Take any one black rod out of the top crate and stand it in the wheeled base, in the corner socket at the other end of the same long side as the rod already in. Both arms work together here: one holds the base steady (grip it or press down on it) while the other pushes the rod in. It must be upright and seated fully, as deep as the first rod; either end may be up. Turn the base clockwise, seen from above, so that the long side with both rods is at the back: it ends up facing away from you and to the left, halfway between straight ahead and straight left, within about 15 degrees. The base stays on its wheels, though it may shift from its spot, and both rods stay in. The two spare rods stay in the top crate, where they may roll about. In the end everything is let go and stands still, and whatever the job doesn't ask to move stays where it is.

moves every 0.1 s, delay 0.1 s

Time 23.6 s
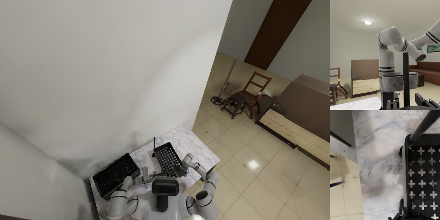C545 R553812352500600500456500590007e592741320 L521768338598499520520500402039e421758274

R506500482500518500494 L470490507500500500511e479490504
R501500484500519500494 L468493517501500500514
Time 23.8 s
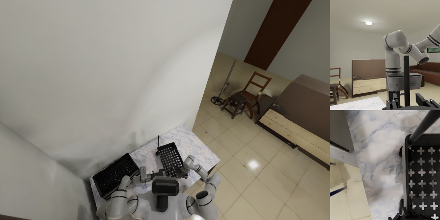C545 R554812348500600500468500595007e593743317 L516766340598499521521500402046e418757274

R497500486500519500494 L471497525500501500509
R492500489500518500494 L476498527500501500510
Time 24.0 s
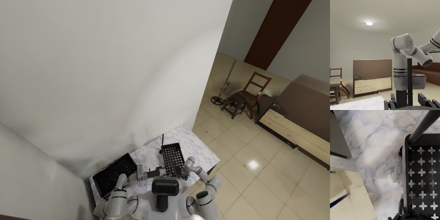C545 R555812345500600500482500598007e593745315 L509766344598499521521500402054e414755277

R489500490500518500494 L480497524501501500506
R487500491500518500494e493504500 L486498518501501500506
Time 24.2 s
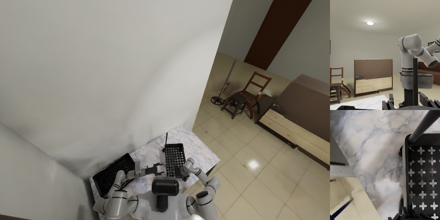C545 R553812343500600500496500600007e592747314 L505766350598499521521500402059e413754282

R486500491500518500494e493503502 L490497513
R484500492500517501494 L496497506
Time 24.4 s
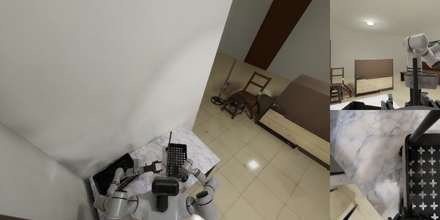C545 R551812342501600500510500599007e590748314 L502766353598499521521500402062e412754286

R482500492500518501494 L499498502
R479500492500518500494
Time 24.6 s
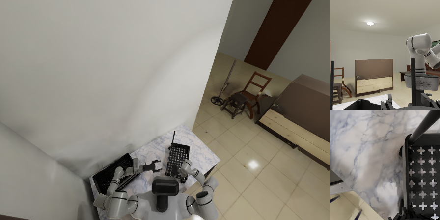C545 R548812340500600500524500597007e587749314 L501765354598499520520500402063e412753287

R478500492500518500494e486502506
R476500493500518501494e487499509
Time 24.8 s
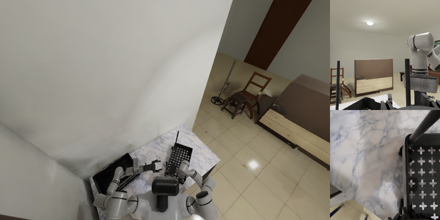C545 R544812339501600500537500593007e584751314 L501765354598499520520500402063e412753287

R477500495500517501494
R475500496500516500494
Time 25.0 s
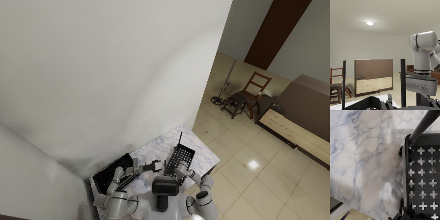C545 R539812338500600500550500587007e581751316 L501765354598499520520500402063e412753287

R473500497500515500494
R477500498500513500494e487494512
